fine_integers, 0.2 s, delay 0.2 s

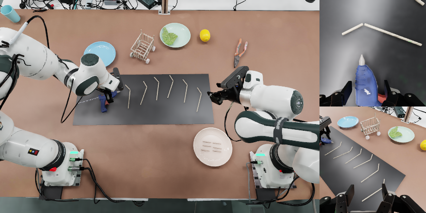R 279 -209 235, 49 46 -74, 68 -73 0, 61. L 341 322 17, 0 0 -100, -94 -33 0, 66. Camera -105 33 1017, 36 0 -93, 1 -100 0
27940,-20899,23548,-25191,-9930,-9710,6057,34140,32183,1735,25644,-18130,-39,6562

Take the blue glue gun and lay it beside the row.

27677,-20781,23708,-25102,-9940,-9740,6044,34234,32321,1921,25637,-18151,-73,6587
